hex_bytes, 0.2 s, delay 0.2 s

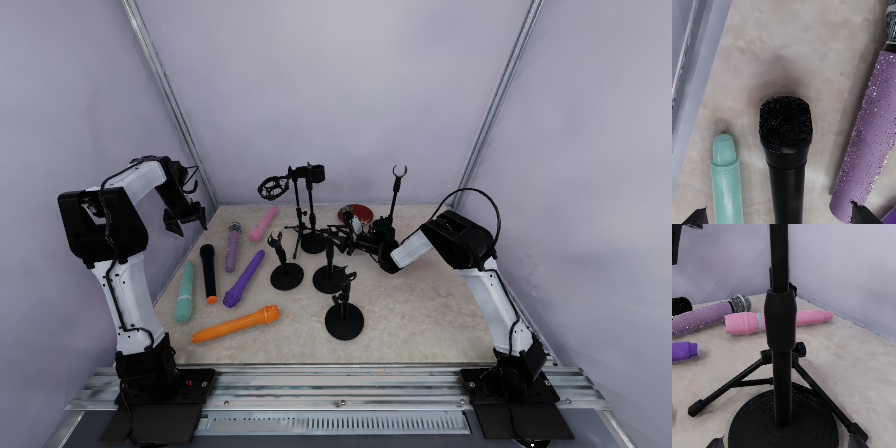R -7 563 611, -87 5 48, 48 -1 87, 58. L -485 522 583, -3 100 9, 91 -1 42, 66. Camera 662, 0 65 76, 100 0 0

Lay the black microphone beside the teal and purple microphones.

80080080080080080063F8078077FF8008008004C2
